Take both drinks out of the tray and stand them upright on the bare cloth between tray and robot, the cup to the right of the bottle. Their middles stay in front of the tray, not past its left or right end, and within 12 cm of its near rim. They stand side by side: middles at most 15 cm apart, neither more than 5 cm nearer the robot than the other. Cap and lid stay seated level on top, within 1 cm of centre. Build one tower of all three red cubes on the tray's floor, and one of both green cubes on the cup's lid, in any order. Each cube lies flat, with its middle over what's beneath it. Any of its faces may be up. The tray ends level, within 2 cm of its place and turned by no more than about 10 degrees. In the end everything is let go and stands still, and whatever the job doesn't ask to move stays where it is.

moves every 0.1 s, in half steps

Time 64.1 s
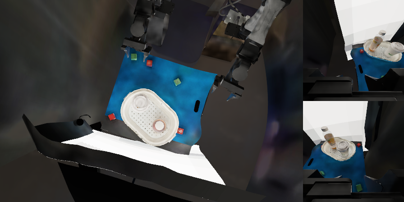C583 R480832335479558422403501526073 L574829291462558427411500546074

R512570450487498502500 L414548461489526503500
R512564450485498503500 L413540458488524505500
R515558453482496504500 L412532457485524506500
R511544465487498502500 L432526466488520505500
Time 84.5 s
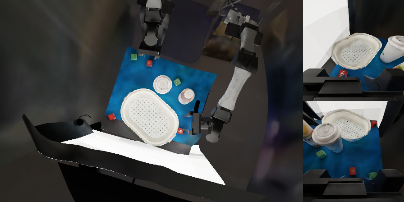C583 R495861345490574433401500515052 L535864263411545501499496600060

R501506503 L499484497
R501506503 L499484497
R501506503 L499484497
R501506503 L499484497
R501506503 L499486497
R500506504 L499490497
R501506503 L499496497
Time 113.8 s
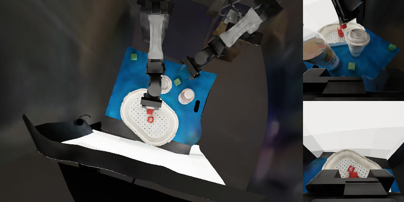C583 R496850275486554417401499517025 L537863323433560455444499583055

R505476491489502499490 L483488472492496507500
R505478491489502499490 L483488472492496507500
R504480493492502498490 L483488472492496507500
R505482496494502499490 L483488472492496507500
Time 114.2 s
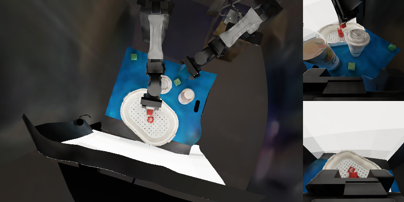C583 R496849274485553416401499517025 L537862323433559455443499582055

R504484497494502499490 L483488472492496507500
R504484497494502499490 L485490473493496505500
R504484497494502499490 L488492480495498504500
R504484497494502499490 L490490485
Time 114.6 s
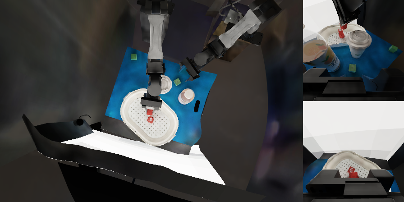C583 R496849274485553416401500517025 L536863321433558454443499582055

R504484497494502499490 L491486488
R504486497 L492488489
R504488500 L492490491
R503490502 L492490491
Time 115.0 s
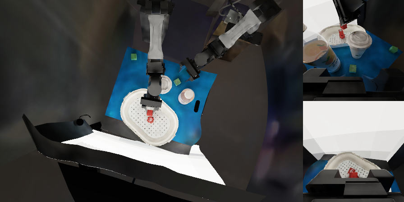C583 R496848274485551415401500517025 L536862321433557454443499582055

R503492504 L492490491
R503492504 L492490491
R503492504 L492490491
R503492504 L493490492
R503494504 L493492492
R503494504 L493492492
R503492504 L493492492
R503494504 L493492492
R503494504 L493492492
R503494504 L493492492
R503494504 L494494494
R503494504 L496496495
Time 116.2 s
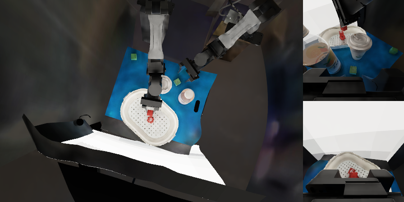C583 R496848273485551415402500517025 L535861320432556453443499582055

R503494504
R500494504
R500494504
R498494503
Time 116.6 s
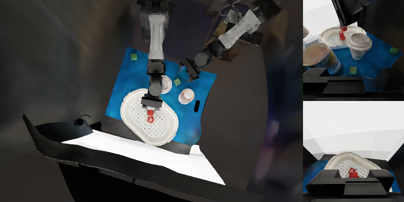C583 R496848274485551415402500518025 L535861320432556453443499582055

R498492503
R498492503
R504502484499496497490 L494506485497496498500
R509510464497494496490 L489514471496492495500
R509514452498492499490 L483522465496492495500
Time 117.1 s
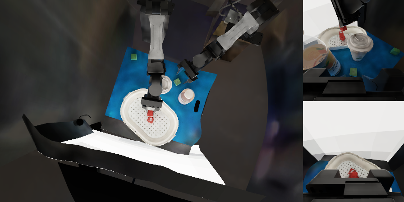C583 R496847272485550415402501518025 L533863318433557453442500582055

R509524448499490502490 L481524469495492497500
R506548464505490503490 L485524473497494498500
R507562479511490501490 L488524480496494500500
R508554486509490500490 L500534491499496497500
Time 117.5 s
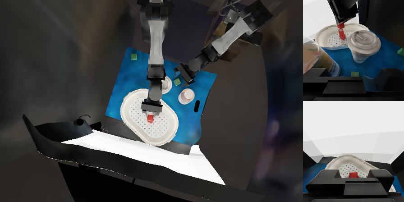C583 R496851268485550415402500517025 L530868315434557451441501581055

R509540484506490501490 L512540500500496496500
R508526486503490502490 L516536504501496494500
R508520486502490501490 L519534506501496494500
R508520486502490501490 L521536507501496494500
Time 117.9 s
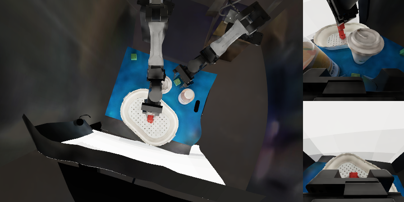C583 R496852268485551415401500517025 L530870314434557451441501581055

R505514487501494498490 L522536510501496494500
R501508487499500497490 L522532510502498492500
R501510487 L516522509503498495500
R502510488 L511512509502498497500
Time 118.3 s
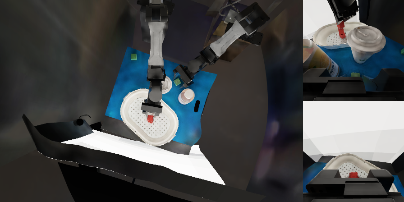C583 R496852267485551415402500517025 L530871314434557451441501581055

R502510488 L508508507501500498500
R502510488 L503504506502500501500
R502510488 L500498504
R502510488 L497494505501502503500
R502510488 L498496503
R502510488 L498496503
R502510488 L500496504
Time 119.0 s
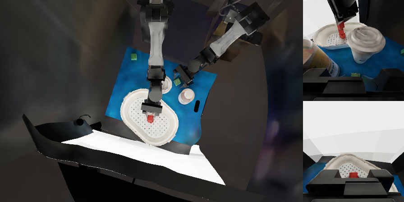C583 R496852267485550415402500518025 L530871314434556450441501581055

R502510488 L500496504
R501512489 L500496504
R503516495 L500496504
R501514498 L500496504
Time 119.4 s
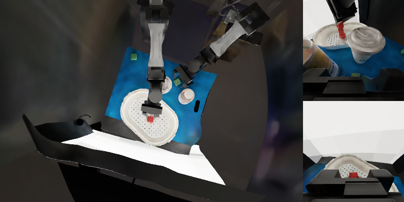C583 R496853266485550415402500518025 L530871314434556450441501581055

R500508500 L500496504
L500496504
L500496504
L500496504
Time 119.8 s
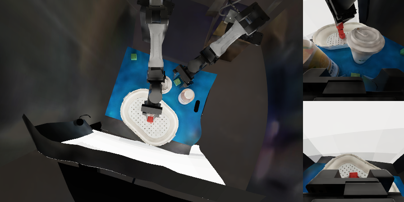C583 R496853266485550415402500518025 L529871314434556451441501581055

L501496503
L501496503
hold
R500508500503500499490 L500498500500500500460
R498518499 L500502500500500500460
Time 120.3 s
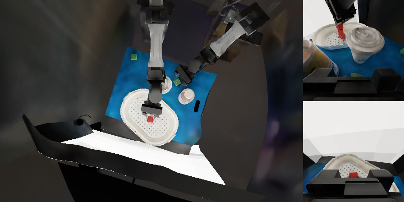C583 R496853266485550415402500517025 L529871314433556451441501581033

R497518501503500499527 L500502500500500500468
R499516502503500499527 L500502500501500498484
R501512503503500499523 L500502500500500500484
R501512503 L500502500500500500484
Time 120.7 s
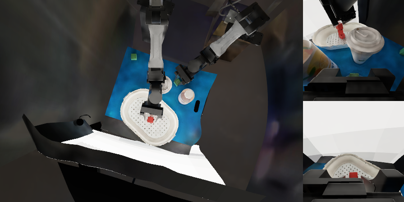C583 R496854266485551415402501517052 L529871314433556451441501581025

R501510503
R501510503
R501510503
R499502502
R499496502
R499496502 L503476504502498501490
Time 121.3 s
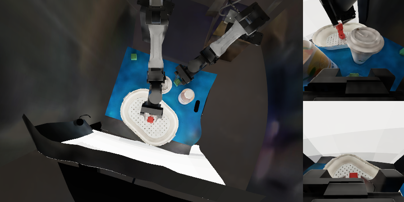C583 R496853265485550415402501517051 L529871314433556451442501581025

R500500504 L505448507504496505490
R502488529 L507436508504496505490
R505470553509500500500 L505426507503496504490
R503460564509500500500 L503438504
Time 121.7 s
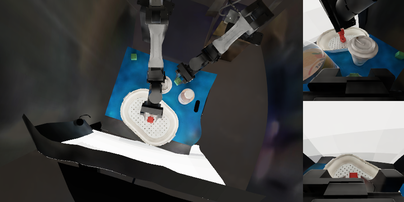C583 R496853267485551415402501517051 L529863314432554450441500581025

R492444583509498500500 L506450510
R483434591506494501500 L510456519506496494490
R476440595508492502500 L512454523504496493490
R471460601510492503500 L512444520
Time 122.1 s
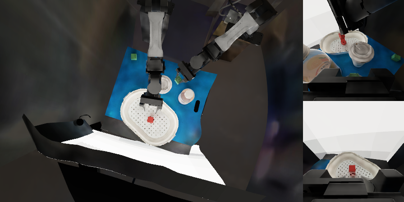C583 R496845276488551415401501515051 L529856315432554451441500581025

R464480608514492503500 L508440523
R467496615517492503500 L511442522502498497490
R473500613517490503500 L510442519
R477498613515490502500 L510444519505498496490
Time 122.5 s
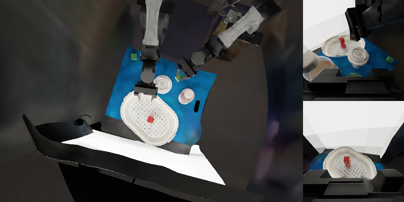C583 R490844290489556418401501514051 L529848316431553451442500581025

R478498612515490502500 L506444517505498496490
R481500615515490502500 L500462516507498492490
R483504616515488502500 L495478513509498489490
R486510618515488502500 L493494512511498485490
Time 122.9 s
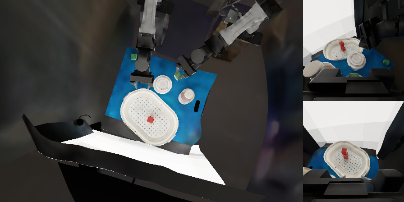C583 R486843304492559419401501511051 L527839317430553451443499582024

R489516618516488500500 L487496507511498485490
R491520617518488501500 L485500503511498485490
R494522616518488501500 L483500502511498485490
R498526618518488501500 L479498500510498487490
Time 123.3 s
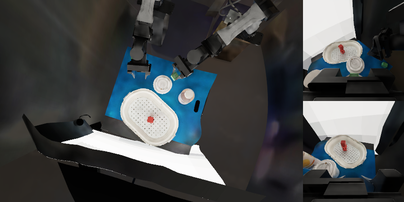C583 R483844318495562422400501508051 L523834315431555453443499582024

R498530621518488501500 L472498496509498489490
R499532619518490501500 L471500495507498488490
R500534617518490501500 L471508495508498486490
R502536618516488500500 L471512495508498486490
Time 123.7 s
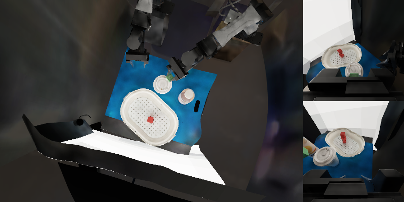C583 R482847332497566425400501505051 L516830312430555453444499583024

R505538618516488500500 L472516493507496488490
R508544617519488499500 L473520491505496491490
R510546613519488499500 L471524490503496495490
R512548610519488499500 L472524489502496497490
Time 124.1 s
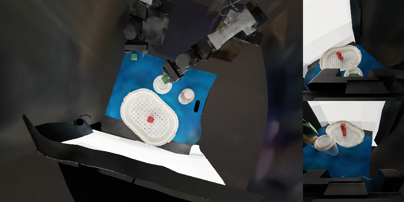C583 R480850346499569428400501503051 L511830310431555454444499583024

R514540586514488499500 L479520493
R505542565511490501500 L486530497
R496544548508492502500 L491538500502498497490
R492544543508494502500 L493544501
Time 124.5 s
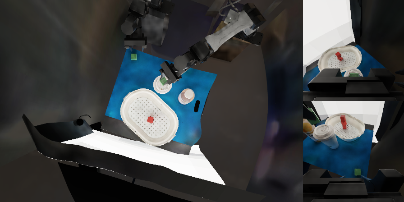C583 R479855353500572431400501501051 L509831308430555454444499583024

R491538527505494503500 L496552503504498493490
R496530511503494504500 L500554504505500491490
R497530505 L498550503504500493490
R497534505 L500542504503500495490
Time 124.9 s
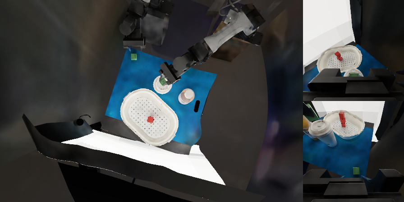C583 R478858353500572431400500500051 L509834308430555454444499583024

R499534506 L499540502503498495490
R500528509 L501538503504498493490
R500522512503500499500 L501530503503500495490
R500520512 L501524503
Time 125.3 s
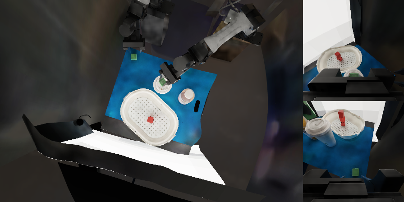C583 R477859352500572431400500500051 L509834308430554453444499583024

R501520514 L501524503
R503520515 L500526504
R505518516 L500524504
R505518516 L500524504
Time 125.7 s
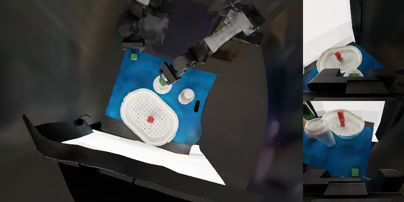C583 R477860352500572431400500500051 L509834308430554453444499583024

R505518516 L500526504
R506518517 L499526506
R506518517 L499524506
R506518517 L499526506
R506518517 L500524504
R505518516 L500526504
R505514516 L500524504
R501508510 L499524506
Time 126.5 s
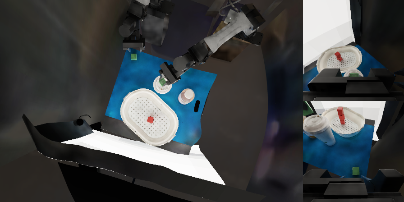C583 R477861353501573432400501500051 L509834308430554453444499583024

R502502505 L499526506501500494490
R502502505 L499524506
R502502505 L500526504501500494490
R502502505 L502526501501500494490
R502502505 L502526501501500494490
R502502505 L501526503503500495490
R502502505 L500526504503500495490
L500526504501500494490
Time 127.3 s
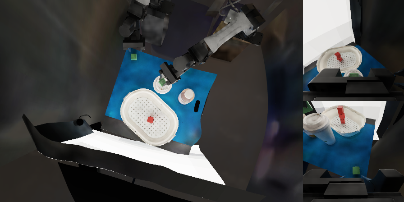C583 R477862354501574432400501500051 L508834308430554453444499583024

L500526504501500494490
R500496500 L503526504503500495490
R500494500 L503526504503500495490
R485492478495500504500 L504532500502498492490
R473490455493498505500 L506536497502496492490
R469500448494498506500 L508544498503496490490
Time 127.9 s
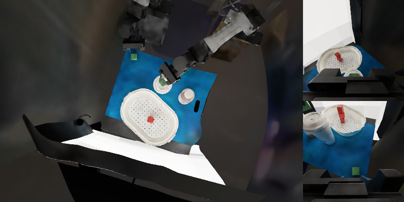C583 R476864353501574433400501499051 L508834308430553453444499583024

R467508445494498506500 L509554500504496489490
R476512461493498505500 L511556501504496489490
R483514472495498504500 L511556501504496489490
R491514483 L509552500504496489490
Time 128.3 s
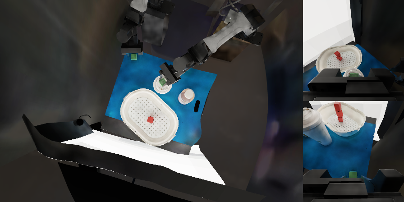C583 R474867349501574432400500498051 L509836308430555454444499583024

R496520491499500502500 L507546499503496490490
R499520497 L507542499503496490490
R499522497 L507540499502496492490
R498520495 L507540499503496490490
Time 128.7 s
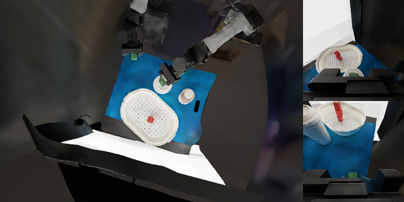C583 R474869349501573432400500498051 L509837308430554454444499583024

R498516495 L505534498502496492490
R499514497 L504526500501496494490
R499510497 L503520499501498494490
R499508497 L503518499
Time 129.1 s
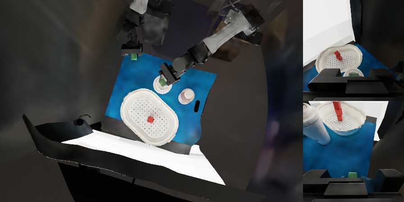C583 R474870349501573432400500498051 L509837308430554454444499583024

R499508497 L503520499501498494490
R499508497 L503520499500496496490
R499508497 L503520499501498494490
R499508497 L503520499501498494490
R499508497 L503520499501498494490
R499508497 L503520499501498494490
R499506497 L503520499501498494490
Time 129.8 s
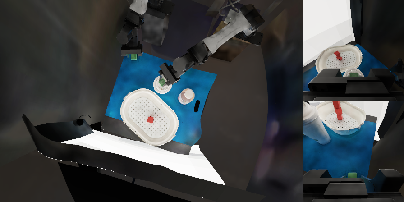C583 R474871349501574432400500498051 L508837308430554454444499583024

L503520499501498494490
L505516498
L504510500
L504506500
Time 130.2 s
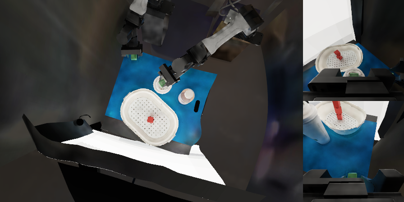C583 R474871348501574432400500498051 L509839307431556453444500583024

L504504500
L504504500
L503504502
L503504502
L503504502
L504504500
L503504502
L503504502
L503504502
R498500499500500500460 L505512503
R498502499500500500460 L507522504503500495490
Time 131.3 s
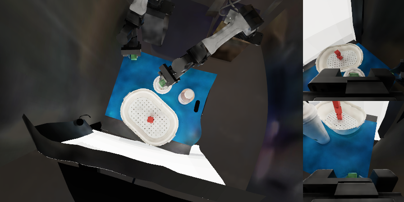C583 R474871348501574433400500498031 L509839307432556453443500582024

R500500500500500500471 L507522504503500495527
R501500498500500500484 L507520504503500495527
R500498500500500500484 L506520506503500495523
R500498500500500500484 L506518506
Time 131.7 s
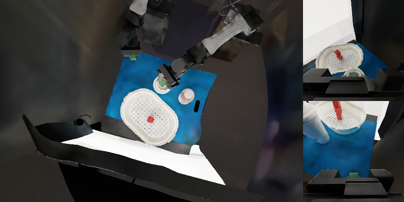C583 R474872348501574433400500498024 L509839307432556453443500582051

L507518504
L507518504
L507518504
L507516504
L505512503502500497500
L502504501501500498500
R499470497499502502490 L502504501
R500438496496504503490 L502504501
R503412495495506504490 L503504502
